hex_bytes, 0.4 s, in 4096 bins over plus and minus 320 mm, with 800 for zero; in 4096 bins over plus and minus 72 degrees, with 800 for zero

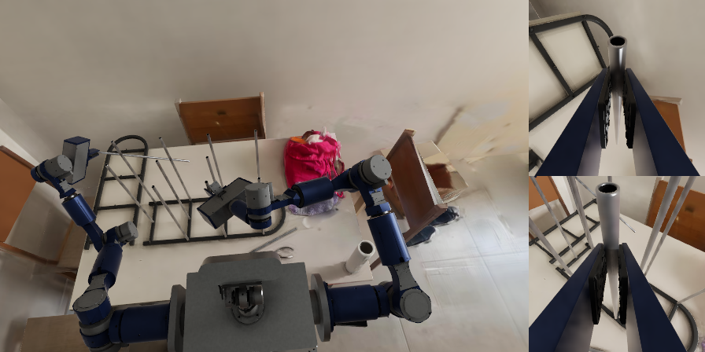R -193 823 473, -55 58 60, 74 1 67, 9. L -698 942 725, -2 65 76, 31 -72 63, 8. Camera 1228, -2 84 54, 100 3 0

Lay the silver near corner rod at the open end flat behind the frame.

800800800800800800FFF66680B9738176A0821FFF
